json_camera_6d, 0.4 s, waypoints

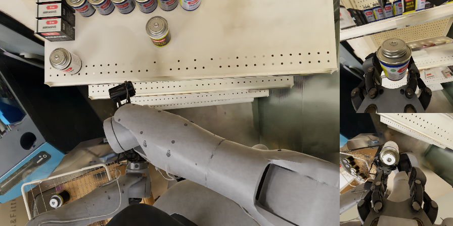R -80 27 717, -2 -2 100, 92 -39 1, 67. L -111 20 817, 2 -100 -1, 100 2 5, 66. Camera 715, -13 -5 -99
{"right": {"position": [-0.080, 0.027, 0.717], "rotation": [-0.394, -0.919, -0.031, 0.919, -0.394, 0.009], "gripper": 0.067}, "left": {"position": [-0.111, 0.020, 0.817], "rotation": [0.050, 0.009, -0.999, 0.999, 0.022, 0.050], "gripper": 0.066}}

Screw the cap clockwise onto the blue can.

{"right": {"position": [-0.050, 0.026, 0.692], "rotation": [-0.432, -0.902, 0.009, 0.902, -0.432, -0.016], "gripper": 0.068}, "left": {"position": [-0.148, -0.016, 0.744], "rotation": [-0.025, -0.026, -0.999, 1.000, -0.004, -0.025], "gripper": 0.026}}
